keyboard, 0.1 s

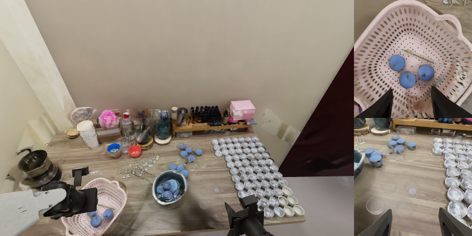R 192 644 283, -25 38 89, 96 -1 27, 54. L -315 608 272, -6 93 36, 98 0 17, 45. Base. Camera 748, -1 64 76, 100 2 0

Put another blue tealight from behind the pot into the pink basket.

esc
